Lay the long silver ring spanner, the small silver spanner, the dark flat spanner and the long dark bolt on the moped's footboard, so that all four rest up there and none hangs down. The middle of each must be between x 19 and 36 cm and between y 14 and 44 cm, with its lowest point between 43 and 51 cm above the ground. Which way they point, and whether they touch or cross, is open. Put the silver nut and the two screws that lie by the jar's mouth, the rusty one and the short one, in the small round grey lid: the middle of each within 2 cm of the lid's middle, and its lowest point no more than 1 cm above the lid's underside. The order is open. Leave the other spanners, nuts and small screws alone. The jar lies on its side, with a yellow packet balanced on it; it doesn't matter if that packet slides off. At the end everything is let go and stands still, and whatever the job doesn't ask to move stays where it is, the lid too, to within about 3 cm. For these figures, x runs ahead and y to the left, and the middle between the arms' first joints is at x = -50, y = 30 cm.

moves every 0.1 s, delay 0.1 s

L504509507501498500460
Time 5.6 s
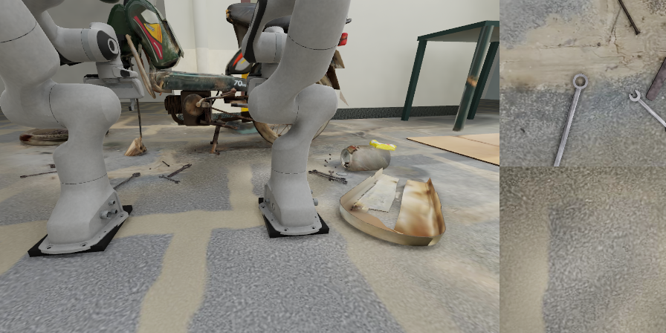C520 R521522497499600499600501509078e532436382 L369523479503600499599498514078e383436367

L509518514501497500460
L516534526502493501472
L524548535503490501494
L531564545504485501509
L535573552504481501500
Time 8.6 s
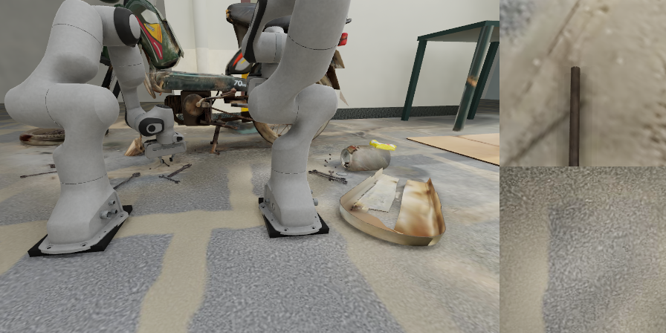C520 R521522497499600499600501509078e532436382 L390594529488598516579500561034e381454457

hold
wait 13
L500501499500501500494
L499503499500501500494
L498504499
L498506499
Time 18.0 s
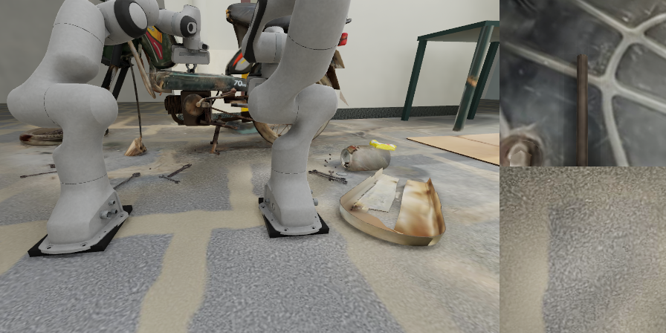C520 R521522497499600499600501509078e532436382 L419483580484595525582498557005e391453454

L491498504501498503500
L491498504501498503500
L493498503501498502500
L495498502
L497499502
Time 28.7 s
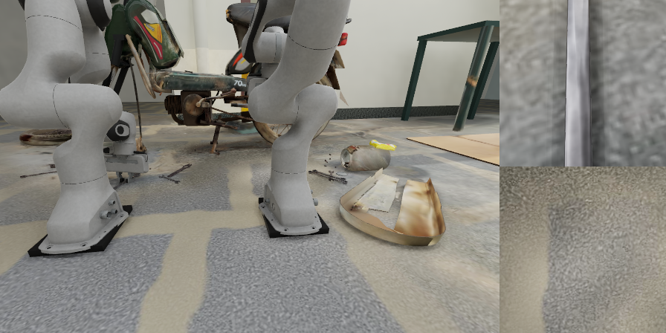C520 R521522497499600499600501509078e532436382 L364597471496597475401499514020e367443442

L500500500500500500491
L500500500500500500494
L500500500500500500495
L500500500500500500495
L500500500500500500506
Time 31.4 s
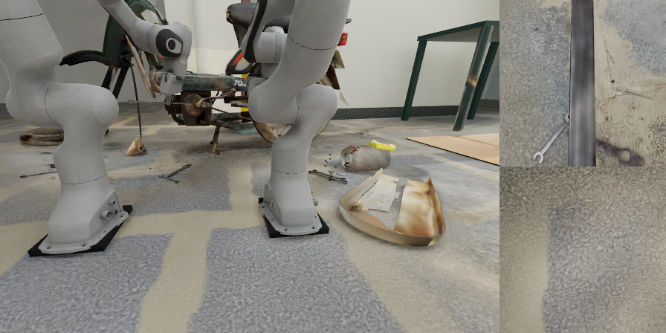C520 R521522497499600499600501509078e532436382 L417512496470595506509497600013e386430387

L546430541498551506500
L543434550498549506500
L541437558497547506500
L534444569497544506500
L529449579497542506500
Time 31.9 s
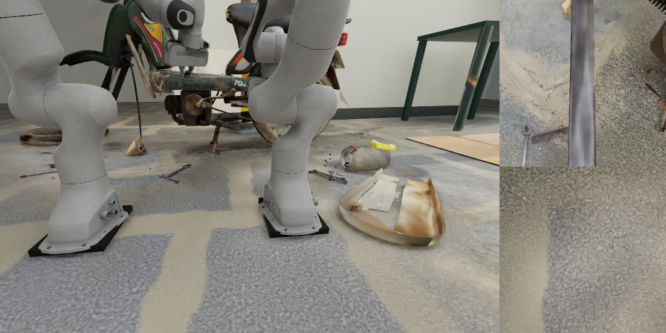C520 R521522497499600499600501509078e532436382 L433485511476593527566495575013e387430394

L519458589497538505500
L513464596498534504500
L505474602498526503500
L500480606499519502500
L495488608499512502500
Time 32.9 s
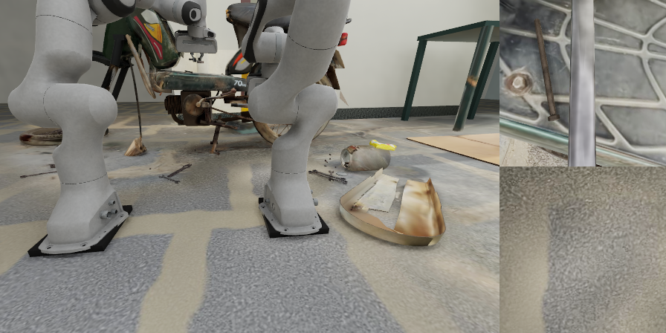C520 R521522497499600499600501509078e532436382 L430472573486592535592499539013e392444443

L499525543
L498524530
L497519518
L495514512
L494506509
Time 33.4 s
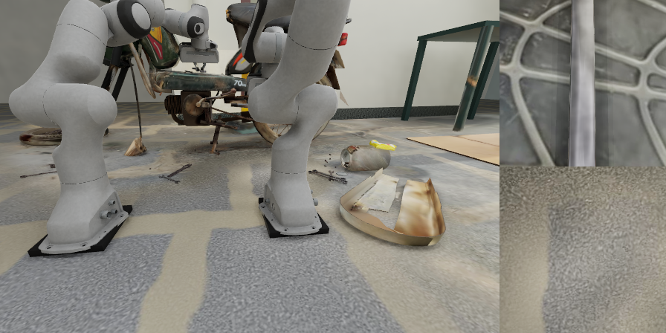C520 R521522497499600499600501509078e532436382 L431482582486593533592500539013e394454454

L494502509
L494500508
L494500508
L495500508
L494500508
L495500508
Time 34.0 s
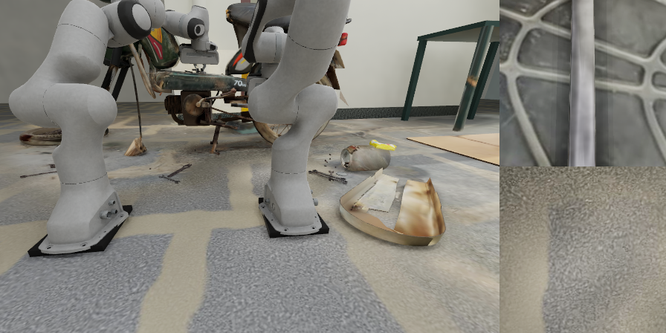C520 R521522497499600499600501509078e532436382 L430482583485593533592501539013e394454455

L497501507
L498501505
L499501503
hold
hold
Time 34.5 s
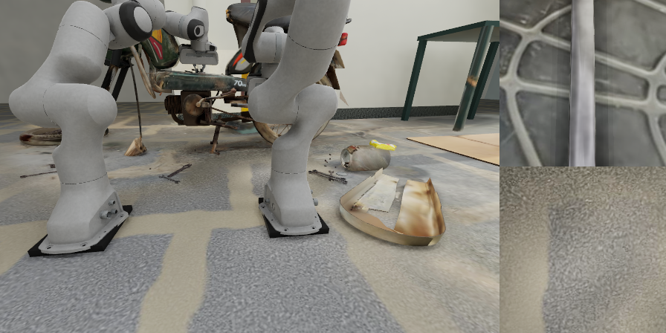C520 R521522497499600499600501509078e532436382 L429483584485593534592501538013e394456456

hold
hold
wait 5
L500498499500500500536
L500495499500499500536
L500487494500499500524
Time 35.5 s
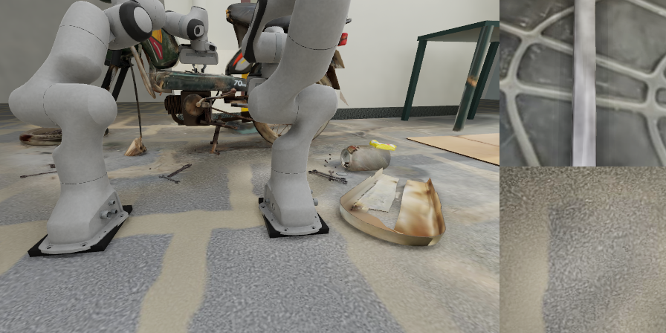C520 R521522497499600499600501509078e532436382 L429482585486593535592500538045e394455456

L500481489
L497473472499495500500
L494467456497490501500
L488474431496480501500
L482486412496472500500
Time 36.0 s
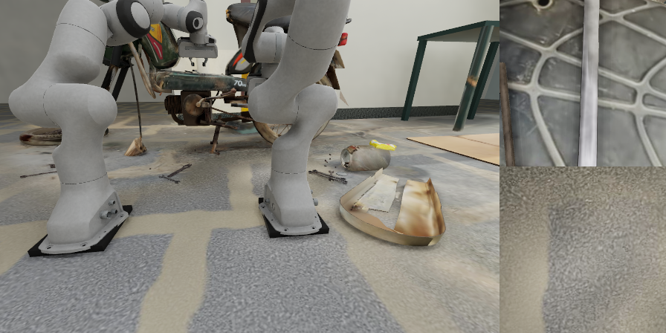C520 R521522497499600499600501509078e532436382 L429472579485592536590498543046e393450450

L477507399496464500500
L471524392495458500500
L466543393495452499500
L463555397496449499500
L462568406497445498500
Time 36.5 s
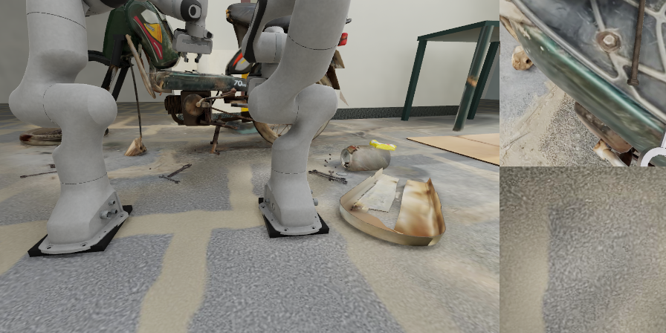C520 R521522497499600499600501509078e532436382 L425476549472593522560499580046e390437429

L464575413497443498500
L467581423498442497500
L470584431498441497500
L473587441499441497500
L476589449501442497500
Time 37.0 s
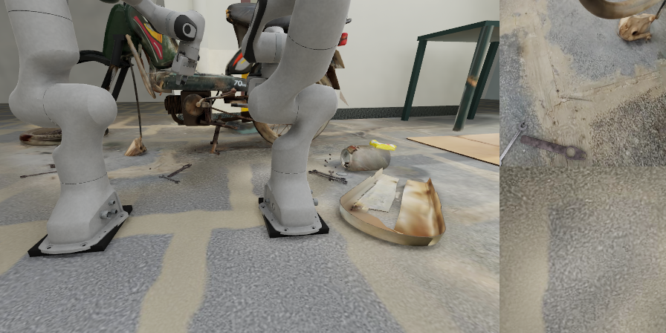C520 R521522497499600499600501509078e532436382 L417504524466594497494501600046e388432418

L478590456502443497500
L480591461502443497500
L484593467501445497500
L487595472501447498500
L490597478501451498500
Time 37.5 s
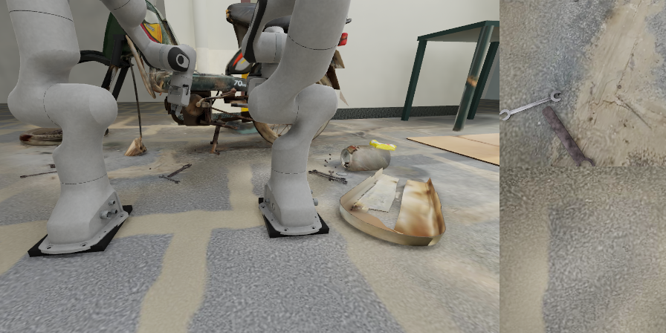C520 R521522497499600499600501509078e532436382 L411538512477595481434499575046e387434423

L493598482500454498500
L497596487500460499500
L500594492499465499500
L505582498499476500500
L508572501499484500500
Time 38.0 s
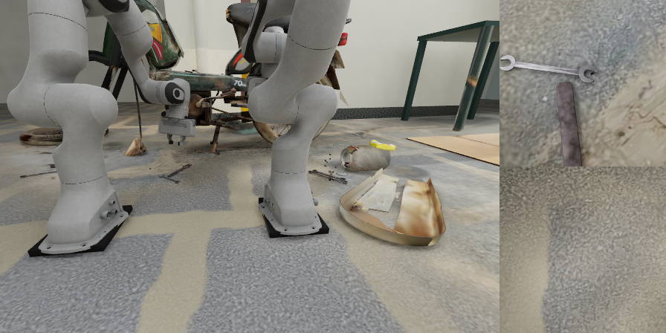C520 R521522497499600499600501509078e532436382 L411571508489596474409500541046e388441438

L510558504499490501500
L510548507499493501500
L508538507499494502500
L505533507500495502500
L501527505500495502500
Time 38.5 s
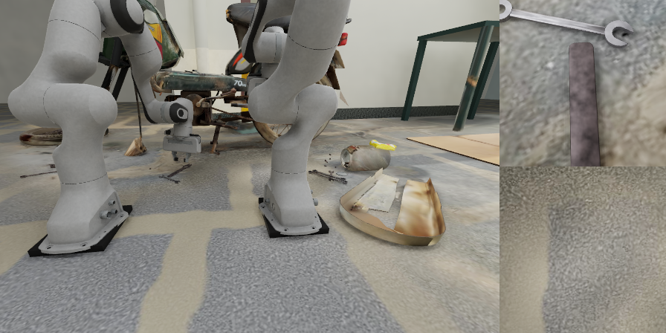C520 R521522497499600499600501509078e532436382 L415588510492596473407502536046e390450451

L498524503500496502500
L496517502500496503500
L495512501500496503500
L495507500500496503500
L495505500500496503500
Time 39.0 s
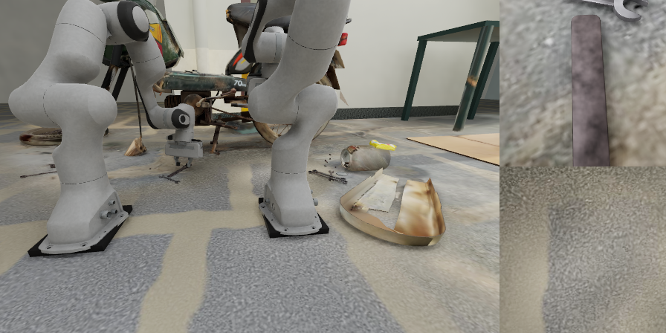C520 R521522497499600499600501509078e532436382 L416593511492596473407502536046e391453455

L495505499500496503500
L495505499500496503500
L496505499500497502500
L498503499
L499502500
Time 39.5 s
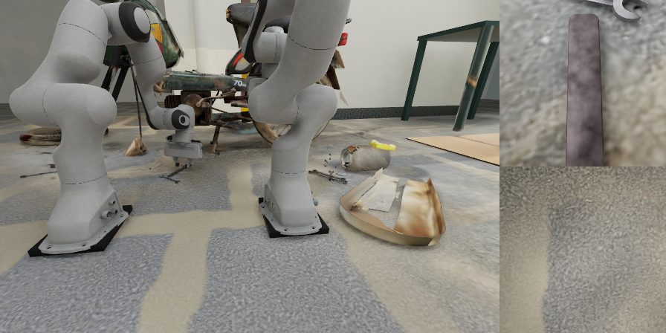C520 R521522497499600499600501509078e532436382 L415594511491596473406500533046e392454455

hold
hold
hold
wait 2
L501502501500500500485
L501504502500500500485
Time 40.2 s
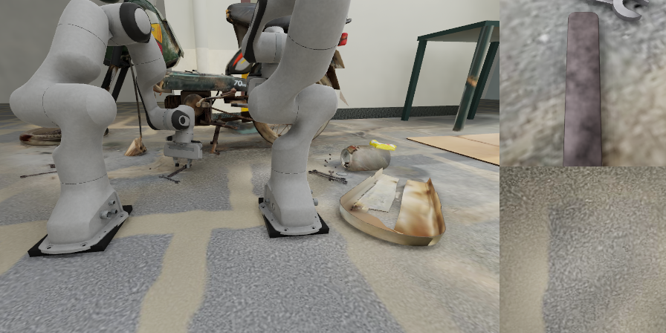C520 R521522497499600499600501509078e532436382 L415595511491596473405500533037e392454455

L502506503500500500495
L502507503500500500508
L501507502
L501506501
L500505501
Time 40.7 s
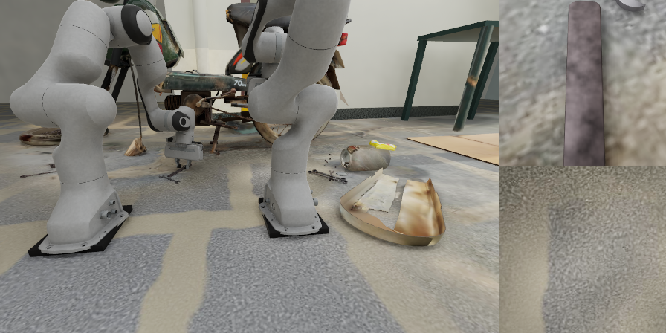C520 R521522497499600499600501509078e532436382 L415597512491596473405500533032e393455456

L500505501
L500505501
L500500500
hold
L500499499
L500498499
L499498499
L499497498
L499497498
L499497498500500500495
L499497498500500500495
L499497498500500500493
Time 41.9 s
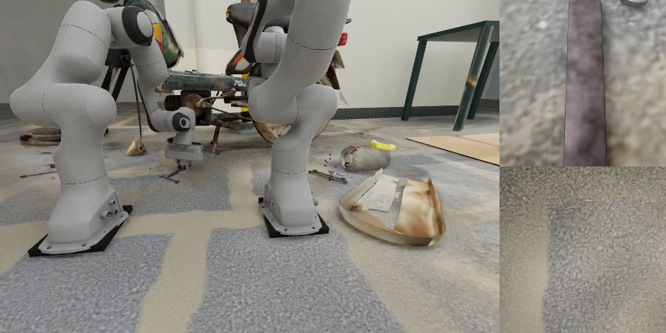C520 R521522497499600499600501509078e532436382 L415597512491596473405500533023e393456457

L499497498500500500493
L499497498500500500495
L499497498500500500493
L499497498500500500495
L499497498500500500495
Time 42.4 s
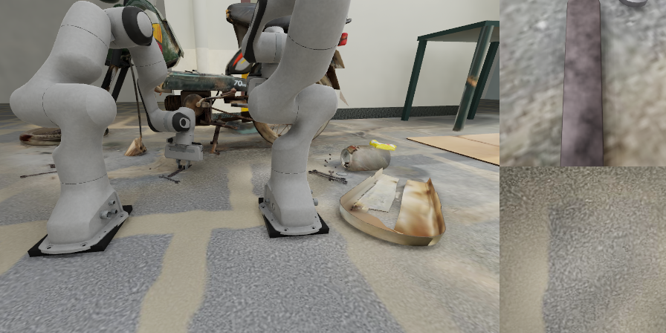C520 R521522497499600499600501509078e532436382 L415597512491596473405500533021e393456457

L500497498500500500506
L500497498
L500498499
hold
L498488498
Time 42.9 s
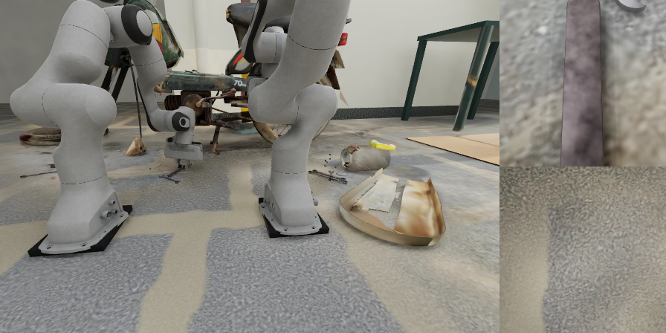C520 R521522497499600499600501509078e532436382 L415596511491596473405500533021e393454455

L495477497
L488458492499504500500
L480443487499509500500
L478424484498520500500
L478411483498529500500
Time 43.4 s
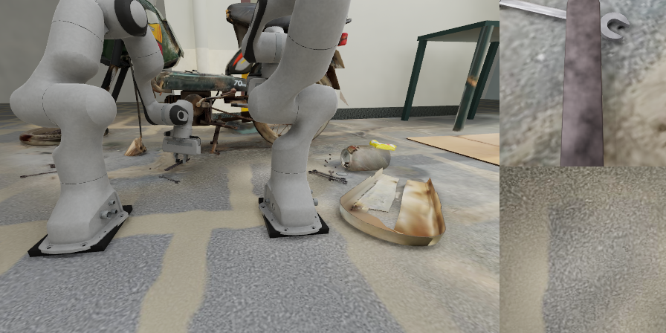C520 R521522497499600499600501509078e532436382 L412584510489596474408500539021e391447446

L485401488498539501500
L492397492499545501500
L501398498499551502500
L506402502499555503500
L510407507498557503500
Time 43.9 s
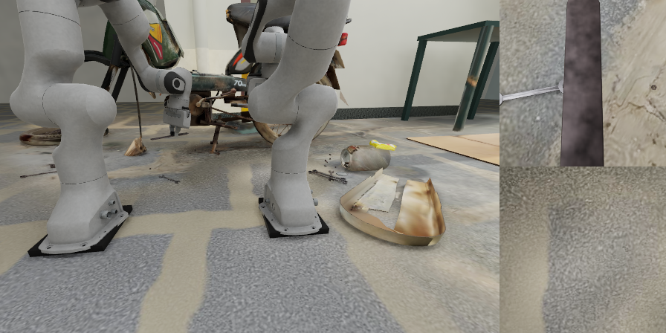C520 R521522497499600499600501509078e532436382 L411547508477596484442500581021e387434423

L513411512498558504500
L514415518498558504500
L515418522499558505500
L517420525499558505500
L518421527499558506500
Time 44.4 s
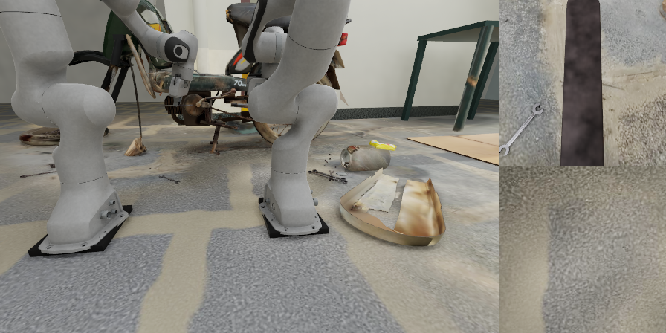C520 R521522497499600499600501509078e532436382 L417515514472596506511497599021e385430406

L521423530499558506500
L522424533499558506500
L525426539499558506500
L528427544500558506500
L533433555500557505500
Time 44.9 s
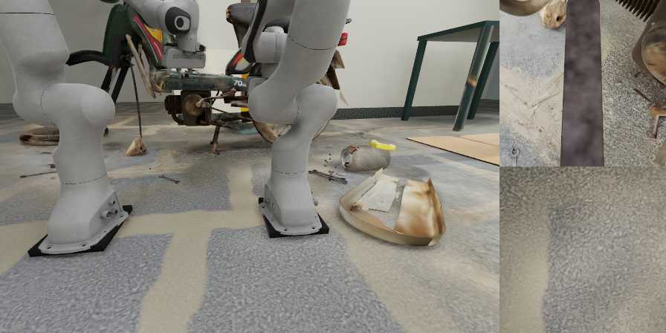C520 R521522497499600499600501509078e532436382 L426485524480594527576497565021e385430404

L540440565499557504500
L546456580499555503500
L550469592499552502500
L551488602499547502500
L551501607499544501500
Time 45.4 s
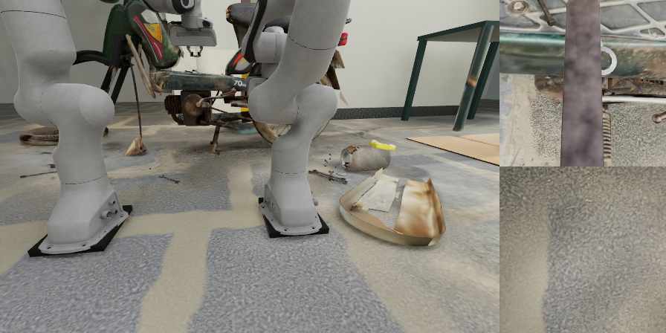C520 R521522497499600499600501509078e532436382 L439466545499593537600500503021e389434419

L544514603499533501500
L536521596498524500500
L526528578497514500500
L519530564498509500500
L512530546498505499500
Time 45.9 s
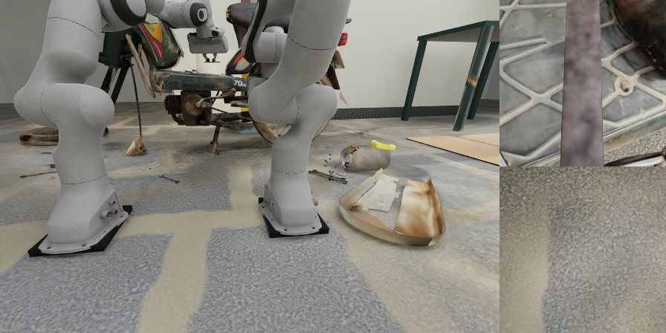C520 R521522497499600499600501509078e532436382 L450473575508593535597501474021e397448446

L506528532499503499500
L501523521
L499518514
L498511512
L497507510
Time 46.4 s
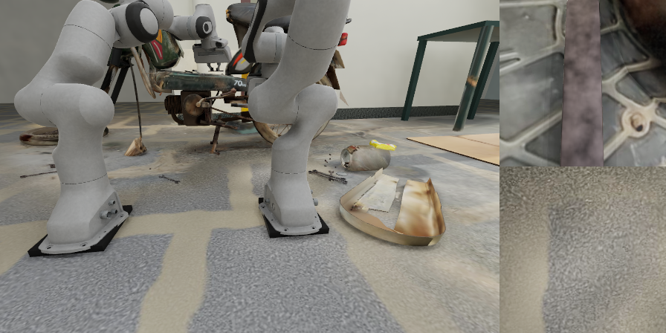C520 R521522497499600499600501509078e532436382 L452482581509594534596500473021e400456455

L497505510
L497505509
L497505509
L497505509
L497505509
L497503507
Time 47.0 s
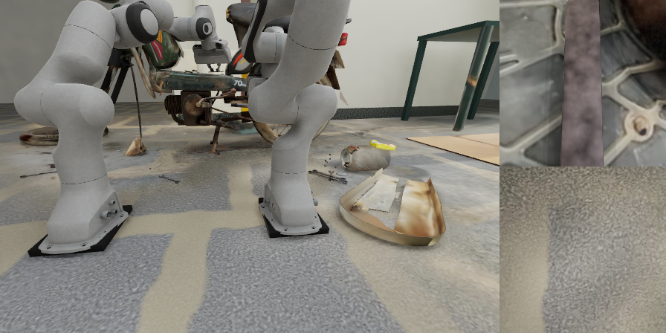C520 R521522497499600499600501509078e532436382 L451483582509593534596501472021e400456455

L499501505
L501499503
L502498501
L502499499
hold
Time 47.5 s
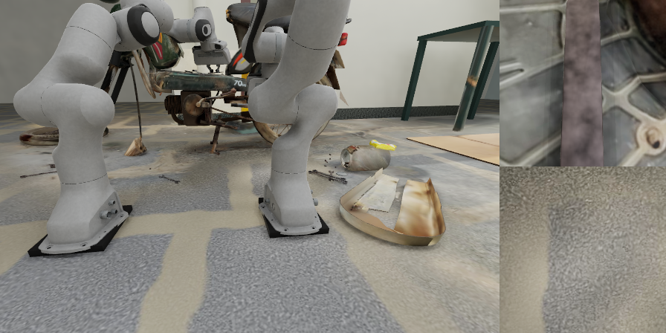C520 R521522497499600499600501509078e532436382 L451483583511593535596500472021e400458456

hold
hold
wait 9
L499498499499500501516
L499495499499500501516
L500486495500500501511
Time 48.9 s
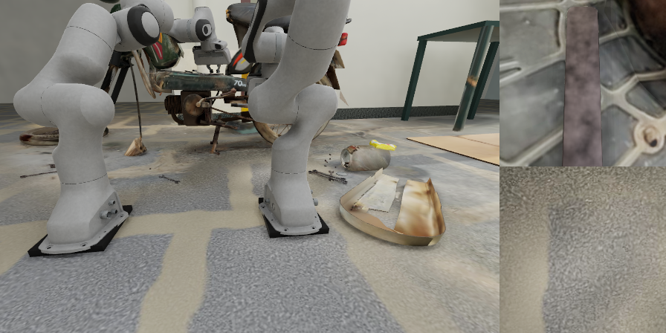C520 R521522497499600499600501509078e532436382 L451483583510594534596500472038e400457456

L500478491
L498469476
L495462461
L489470443
L482481429
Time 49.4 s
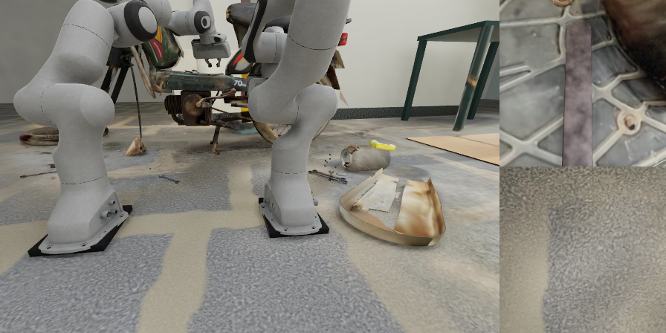C520 R521522497499600499600501509078e532436382 L451473577510593535596500471035e398451449

L475503417498496500500
L469521412499492500500
L464543409498485500500
L461565405497480501500
L460586408495476501500
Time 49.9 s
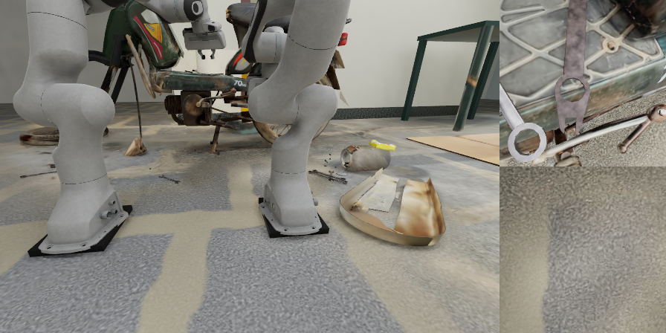C520 R521522497499600499600501509078e532436382 L445471552508593535598499480035e391436427

L459597412495473502500
L460598420497470502500
L463588428500469501500
L466581434501468500500
L467578439502467500500
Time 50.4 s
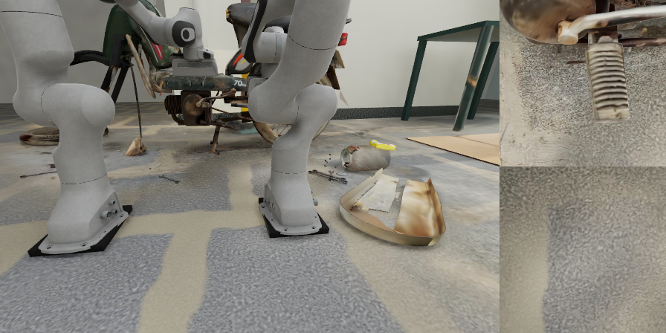C520 R521522497499600499600501509078e532436382 L435506524495596526599501516035e386430408

L469578443502466500500
L471579446502466499500
L472580449502467499500
L473580452502468498500
L475581454502470498500
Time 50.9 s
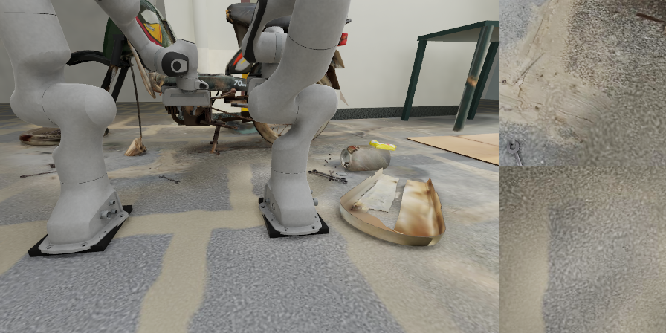C520 R521522497499600499600501509078e532436382 L426536504484597519583503556035e386430404

L477583456502471498500
L479586458501474497500
L481588460501477496500
L483583463500483496500
L486577465500488496500
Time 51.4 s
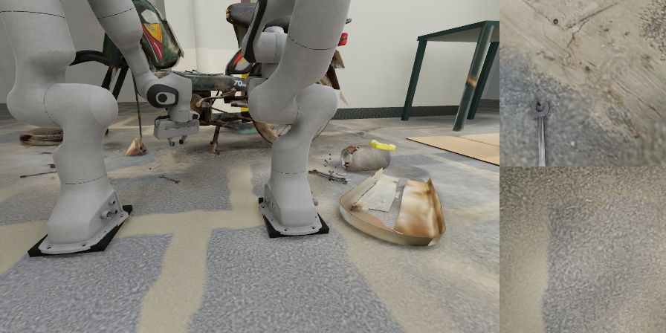C520 R521522497499600499600501509078e532436382 L416566487478596515562502578035e387432414

L491564472499493495500
L494554477499496495500
L496543484499497495500
L499536489499498496500
L502529494500498496500
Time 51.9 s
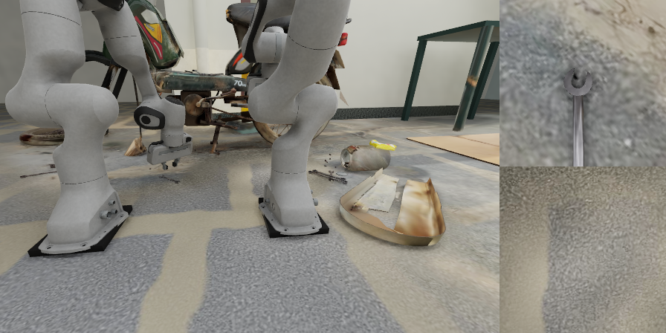C520 R521522497499600499600501509078e532436382 L411585478479597513558502581035e387437432

L505526496500499497500
L506523497500499497500
L507520498499499497500
L507515499499499497500
L506511500499499497500
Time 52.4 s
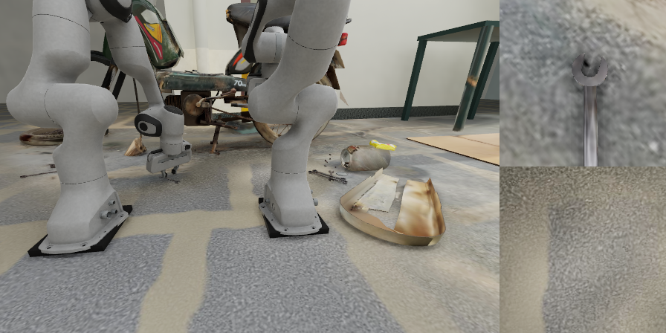C520 R521522497499600499600501509078e532436382 L411592477479597513557502582035e387441440

L506507500500500497500
L505505499500500497500
L506504498500500497500
L506504498500499497500
L505504499
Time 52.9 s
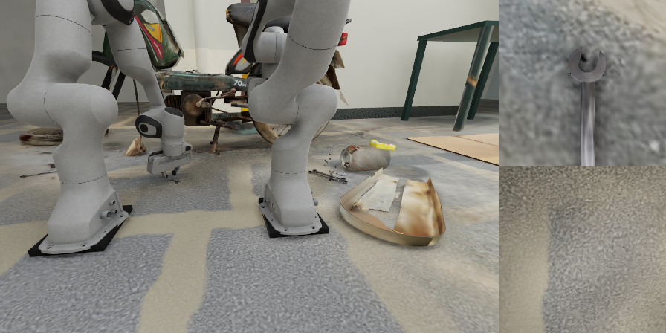C520 R521522497499600499600501509078e532436382 L411593477480597513557501582035e388442442

L503503499
L501502500
hold
hold
hold
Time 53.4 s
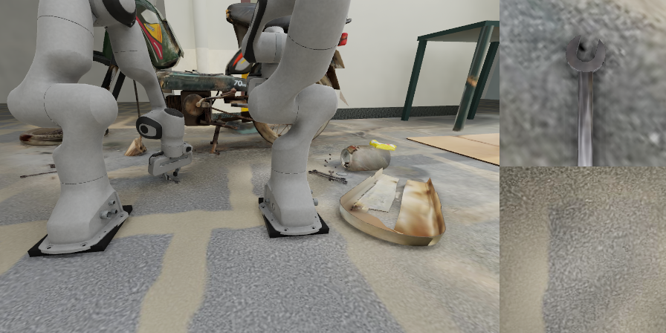C520 R521522497499600499600501509078e532436382 L412594477481597513557500582035e388443443

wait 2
L500502501500501500492
L501504503500501500492
L501505503
L501507503500500500506
L501508503
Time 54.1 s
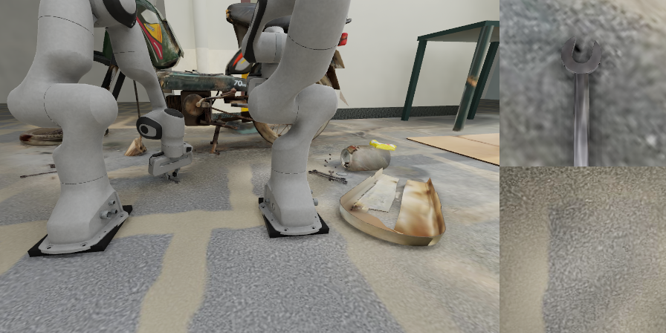C520 R521522497499600499600501509078e532436382 L412594478481597513557500582026e388444444

L501508502
L501508502
L501507501
L501507501
L501506501
